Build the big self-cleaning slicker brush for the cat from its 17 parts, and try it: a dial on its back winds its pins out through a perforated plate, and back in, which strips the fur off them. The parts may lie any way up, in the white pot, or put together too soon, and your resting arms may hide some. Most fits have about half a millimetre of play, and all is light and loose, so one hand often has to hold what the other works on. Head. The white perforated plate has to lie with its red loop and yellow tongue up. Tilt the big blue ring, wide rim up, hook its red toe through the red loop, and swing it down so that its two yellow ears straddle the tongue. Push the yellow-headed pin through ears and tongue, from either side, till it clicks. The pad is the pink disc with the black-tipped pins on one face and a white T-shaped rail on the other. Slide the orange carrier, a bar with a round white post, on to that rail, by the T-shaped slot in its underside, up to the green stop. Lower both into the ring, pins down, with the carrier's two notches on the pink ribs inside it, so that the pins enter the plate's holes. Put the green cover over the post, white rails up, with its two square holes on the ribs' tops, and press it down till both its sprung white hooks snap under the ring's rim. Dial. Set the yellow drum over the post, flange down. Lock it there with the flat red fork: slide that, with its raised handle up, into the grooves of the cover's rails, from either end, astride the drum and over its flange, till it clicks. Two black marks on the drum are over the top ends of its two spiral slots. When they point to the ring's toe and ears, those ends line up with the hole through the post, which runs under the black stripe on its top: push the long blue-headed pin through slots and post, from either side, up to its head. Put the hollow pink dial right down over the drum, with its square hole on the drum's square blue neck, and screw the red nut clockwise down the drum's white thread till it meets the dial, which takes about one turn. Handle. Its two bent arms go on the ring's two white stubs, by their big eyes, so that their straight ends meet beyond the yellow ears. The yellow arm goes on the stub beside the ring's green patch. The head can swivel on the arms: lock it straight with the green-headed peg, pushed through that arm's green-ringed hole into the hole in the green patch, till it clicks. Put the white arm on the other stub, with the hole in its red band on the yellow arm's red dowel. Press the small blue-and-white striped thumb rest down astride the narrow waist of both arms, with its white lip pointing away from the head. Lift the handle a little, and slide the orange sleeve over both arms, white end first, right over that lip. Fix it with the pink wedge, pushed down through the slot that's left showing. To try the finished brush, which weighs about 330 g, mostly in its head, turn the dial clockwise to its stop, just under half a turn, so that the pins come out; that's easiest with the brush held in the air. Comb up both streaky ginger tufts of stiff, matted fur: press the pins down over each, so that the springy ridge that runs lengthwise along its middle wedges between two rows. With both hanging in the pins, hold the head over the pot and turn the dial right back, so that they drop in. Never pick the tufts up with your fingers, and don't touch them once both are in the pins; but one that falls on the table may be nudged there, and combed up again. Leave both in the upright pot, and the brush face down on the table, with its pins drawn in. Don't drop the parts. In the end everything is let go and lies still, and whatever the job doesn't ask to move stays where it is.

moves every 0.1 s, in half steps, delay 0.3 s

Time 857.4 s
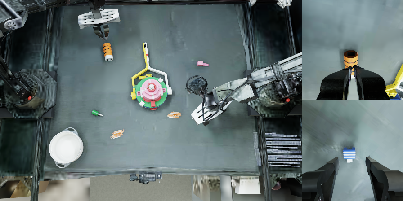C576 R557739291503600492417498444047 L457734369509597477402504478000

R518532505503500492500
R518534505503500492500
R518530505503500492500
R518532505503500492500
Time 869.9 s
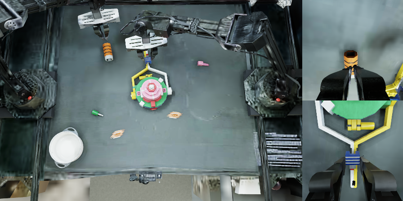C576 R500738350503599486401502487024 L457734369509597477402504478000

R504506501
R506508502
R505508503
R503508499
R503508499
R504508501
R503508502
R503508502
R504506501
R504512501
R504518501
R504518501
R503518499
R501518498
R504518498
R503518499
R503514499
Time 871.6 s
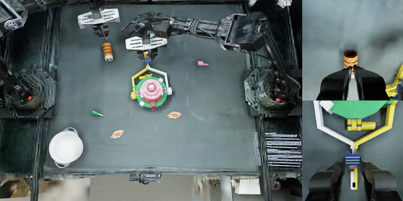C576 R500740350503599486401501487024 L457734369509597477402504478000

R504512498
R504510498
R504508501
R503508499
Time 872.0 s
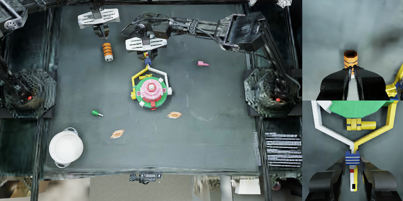C576 R500741350503599486401501487024 L457734369509597477402504478000

R506508499
R504508498
R504508498
R506510499
R504508498
R504508498
R504508498
R503508499
R504508498
R506510499
R504508498
R503508499
R503508499
R506508499
R504508498
R504508498
R504508501
R504508498
R504508498
R504508498
R504510498
R504512498
R503518495
R503518495
R504520498
R504520501
R503520499
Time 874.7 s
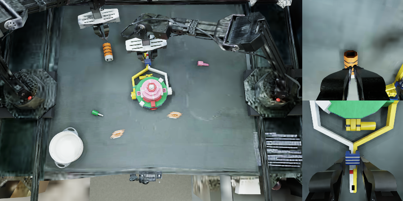C576 R500742350503599486401501487024 L457734369509597477402504478000

R504520498
R504520498
R504522498
R504526498
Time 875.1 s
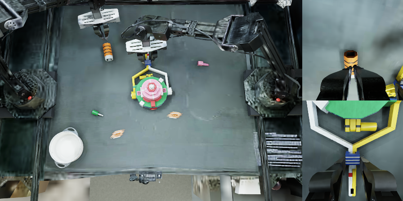C576 R500744350503599486401501487024 L457734369509597477402504478000

R500500500500500500490
R500500500
hold
hold
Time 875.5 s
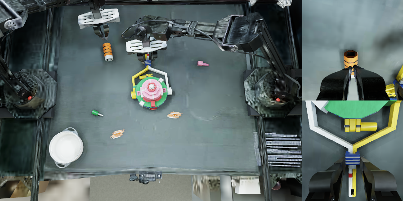C576 R500744350503599486401501488024 L457734369509597477402504478000

R504508501
R506514502501500496490
R508518503
R511522505503498495490
R508520506
R508520503
R509518504
R508518506
R508518506
R507518505
R507518505
R508518503
R509518504
R507520505
R508518503
R507518505
R507520505
R508518503
R509518504
R507518505
R509520501
R510524500502498494490
R511526498500498493490
R512528496500498493490
R515530496500498493490
R512528496500498493490
R514528497500496493490
R512528496500498493490
R512528496500498493490
R514528497500498493490
R514530497500498493490
R512528496500498493490
R513528495500498493490
R512528496500498493490
R512526496500498493490
R512528496500498493490
R514528497500500493490
R514530497500502493490
R514530497500502493490
R514530497501500491490
R514528497500500493490
R515528496500500493490
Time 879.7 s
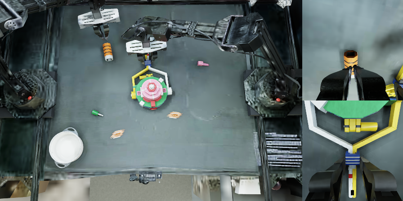C576 R500745350503599486401501488024 L457734369509597477402504478000

R514528497500500493490
R514528497500500493490
R514528497500500493490
R515528496500500493490
R514528497500500493490
R514528497500500493490
R511518498
R508510498499500497490
R506508499
R503500499
R504502501
R506504499
R503504499
R503504499
R503504499
R503504499
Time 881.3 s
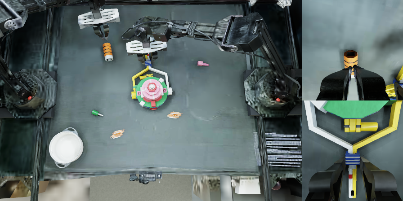C576 R500745349504599486401502488024 L457734369509597477402504478000

R503504499
R503504499
R502504501
hold
hold
R502504501
R502504501
hold
R503504499
hold
R503504499500500500519
R500502500500500500519
R503504499500500500516
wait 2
R497496501
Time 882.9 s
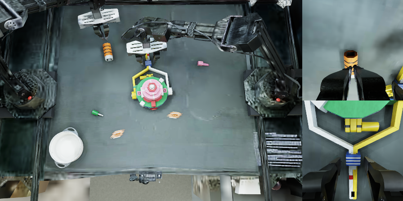C576 R501746349505599486401503488042 L457734369509597477402504478000

R497496501
R497496501
R497494501
R498494499
R498494499
R498494499
R498494499
R500494500
R498494499
R497494501
R497494501
R497494501
R497494501
R497494501
R497496501
R497494501
R498494499
R497494501
R500494500
R497494501
R500496500
R500494500
R498494499
R498494499
R500496500
R500494500
R500484500 L500500500500500500540
R503474499 L500500500500500500540
R499466504509500501500 L498500499498500499540
R498460511518500503500 L500500500498500499526
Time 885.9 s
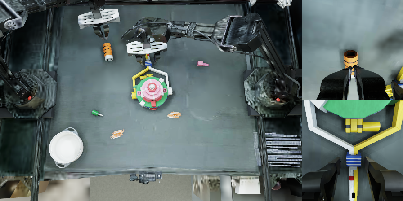C576 R501746349505599486401503488042 L457734369509597477402504478010

R494468515533500506500 L497510498500500500513
R492474519540498508500 L496522495
R488480521546496510500 L497528493
R490482522546496510500 L497530491
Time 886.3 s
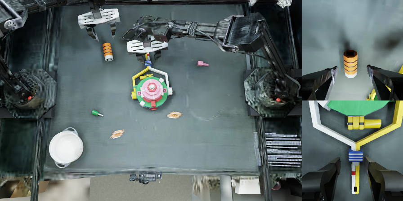C576 R502743352506600495401505489042 L458734369509597476403504478055

R492490526549498510500 L495532489
R491494528549498510500 L496532488
R493500524549496510500 L496532488
R493502524548494509500 L500528490
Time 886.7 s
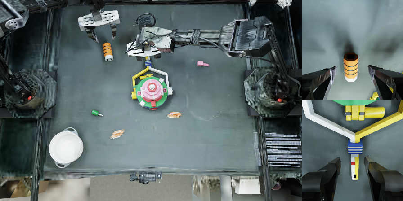C576 R501742355502598522401504490042 L457738368510597477403504477056

R493496517533494506500 L499528487
R493492507515496503500 L501528484
R496492502506498502500 L501526484
R498494503 L500522486
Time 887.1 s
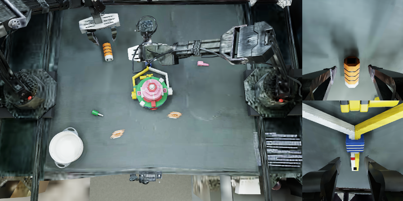C576 R500744359497589546401502490042 L457742368510597477403504476056

R499494502 L499520487
R499494502 L499520487
R502496501 L502520487
R501496503 L500520486
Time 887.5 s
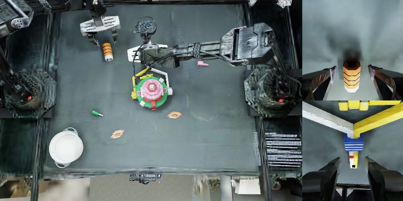C576 R500744359497588548401502489042 L457745367510597477403504477056

R499494502 L499516487
R499496502 L501512488
R499494502 L499510487
R501496503 L500508490
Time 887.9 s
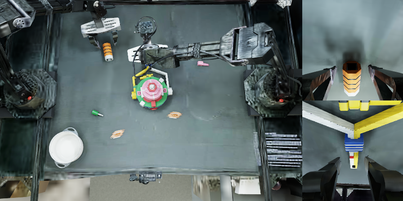C576 R500744359497588548401502489042 L457747367510597477403504477056

R500496500 L500508490
R500494500 L498508492
R500496500 L500508490
R500494500 L500508490
L500506490
R497494501 L500506490
R496496499 L500506490
R498496499 L500506490
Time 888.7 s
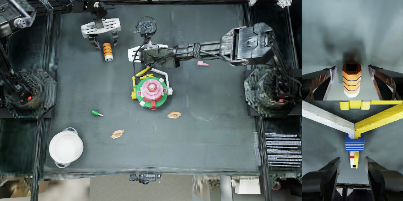C576 R500744360497587548401502489042 L457747367510597477403504477056

L498506489
L500506490
R498496499 L500506490
L498506492
L500506490
L498508492
L500506490
L500506490
L500506490
L500506490
L498508492
L500506490
L498506492
L498504492
L499504494
L499506494
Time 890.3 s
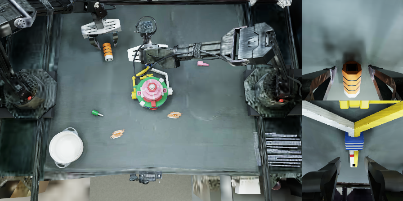C576 R500743359496587549401502489042 L457748366510597477403504477056

R503508499 L499504494497502501460
R502514497498500499500 L499504494497502501460
R506516499 L499504494499500502460
R506520499 L498504496499500502470
R506524499 L498502496499500502470
R507528500 L498504496499500502470
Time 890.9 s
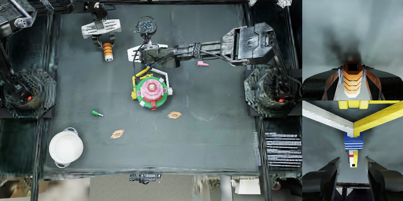C576 R500743359496587548401501489042 L457748366510597476403504477031

R507530500 L501504496
R509534501 L499502497
R509536501 L499502497
R510534500 L499504494
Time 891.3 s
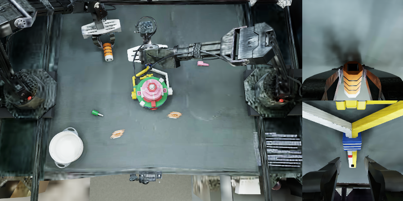C576 R499743359495587548401500489042 L457748366510597476403504477031

R512528501 L498504496
R510526500 L499502497
R512526501 L501504496
R512526501 L499504497
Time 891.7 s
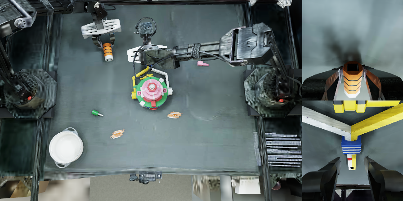C576 R499745359495587548401500489042 L457748366510597476403504477031

R511524502 L499502497
R512524501 L499502497
R510524500 L499502497
R509524501 L498504496
R510526500 L499502497
R510524500 L501504496
R512526501 L499502497
R509524501 L499502497
R509524501 L498504496
R509524501
R510524500 L499502497
R509524501 L499504497
R507518500
R506514502 L499502497
R509516501 L499502497
R507514500 L499502497
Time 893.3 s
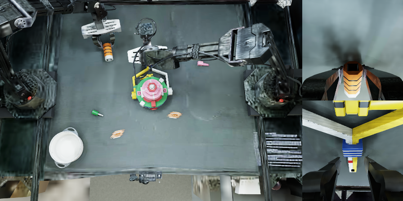C576 R499746359495588548401501489042 L457748366510597476403504477031

R509516501
R509516501 L499502497
R507514500 L499502497
R506514502 L499504497
R507514500501500498460 L499502497
R506514499501500498460 L499504497
R507514500501500496473 L498504496
R506512499499500497486 L501502496
R506512499499500497486 L499502497
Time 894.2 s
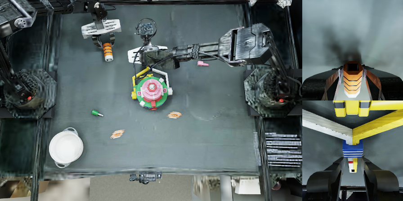C576 R499747360495587549401500489015 L457748366510597476403504477031

R507514497499500497486 L499502497
R506512499 L499502497
R506512499 L499502497
R506512499 L499502497
R507512500 L499502497
R506514499
R508512498 L499502497
R507512500
R506512499
R507514500
R506512499
R506512499 L499502497
R507512497
R506512499
R506512499
R507514500
R506512499
R507512500
R507514500
R507512500
R507512500
R506512499
R507512500
R506512499
R506512499
R506512499
R506502499 L501484506
R505492496503500499490 L501468513
R504494498 L518466541
R504494498506500499490 L534468567505502496490
R504490498 L546478581505504496490
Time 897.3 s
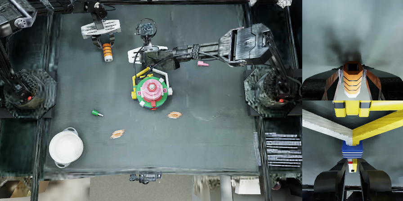C576 R499747359495587549401500489015 L457747365508596474403502478031

R502490497506500499490 L549484585505504496490
R503490499 L534488563505502496490
R503492499504500501490 L542488556505502496490
R501490498 L553488561505504496490
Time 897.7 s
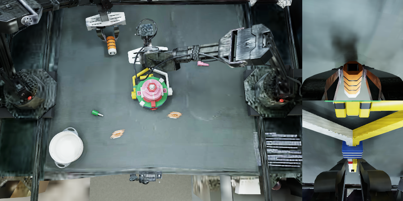C576 R500746359495586551401501490015 L464744375507596475402502480031

R501488498 L545488551505502496490
R503488499504498501490 L550486547505502496490
R501486498 L565486547505504496490
R502488501 L554486538505504496490
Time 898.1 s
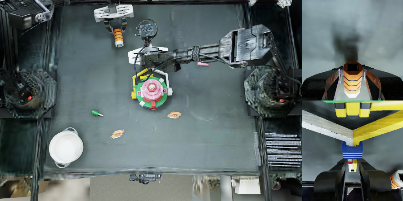C576 R500745359495585553401501490015 L470744382507597475402502482031

R501490498 L557486530505504496490
R501490498 L562484533506502495490
R499490497 L548484529506502495490
R501494498 L546484522506502495490
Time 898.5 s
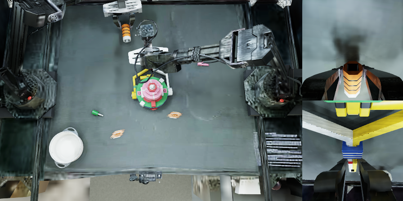C576 R500745359495584554401501489015 L478745387506597475401502484031

R500492500 L548486519506502495490
R500492500 L539484517505500496490
R498492499 L538484512505502496490
R498492499 L536482511505502493490
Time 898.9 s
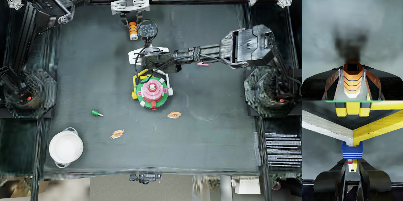C576 R500745359495584554401501489015 L486746390506597475401502485031

R501494498 L534484511505500493490
R500492500 L525480510505500493490
R500494500 L521478512506500495490
R500494500 L522480510505500496490
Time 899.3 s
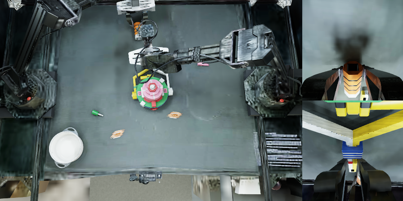C576 R500745359495584554401501489015 L490747390505597475401502486031

R498492499 L525478510506500495490
R500494500 L523480509503500495490
R498494499 L522478510505500493490
R499492502 L523480509505500493490
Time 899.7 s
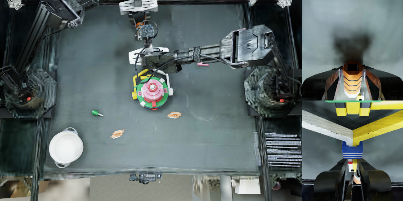C576 R500745359495584554401501489015 L492748390505597475401502486031

R500494500 L519480508506500495490
R497494501 L514480507505500496490
R497494501 L513480506503500495490
R497494501 L513480506503500495490
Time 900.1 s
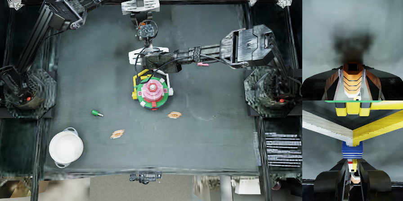C576 R500745359495584554401501489015 L494748390505597475401502486031

R497494501 L513480506505500493490
R498496499 L513478506505500493490
R500494500 L512478508505500493490
R498494499 L509480508503500495490
